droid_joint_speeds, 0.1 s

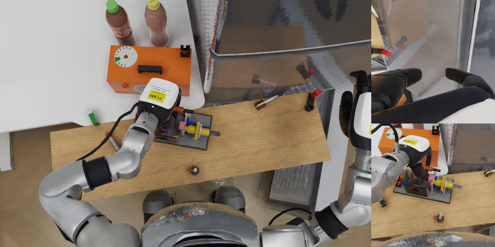R joints 9 -23 -60 -20 -55 -37 16, 318 -363 281, 80 -5 -60, 60 1 80, 37, tips -19 96 190, -19 147 197, -18 100 111, -38 101 108, -57 106 101. L joints -43 54 -70 -28 17 50 -10, 335 39 87, 1 -36 -93, 96 -25 11, 16, tips 10 105 187, 12 137 192, 12 102 112, 31 108 109, 49 113 101. Camera 117 22 891, 21 -1 -98, -5 -100 0

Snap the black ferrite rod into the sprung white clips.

[0.00, 0.00, 0.00, 0.00, 0.00, 0.00, 0.00, 0.61, 0.000, 0.000, 0.000, 0.000, 0.000, 0.000, 0.000, 0.000, 0.000, 0.000, 0.000, 0.000, 0.000, 0.000, 0.000, 0.01, -0.04, -0.03, 0.00, 0.02, 0.03, 0.02, 1.00, 0.000, 0.000, 0.000, 0.000, 0.000, 0.000, 0.000, 0.000, 0.000, 0.000, 0.000, 0.000, 0.000, 0.000, 0.000]
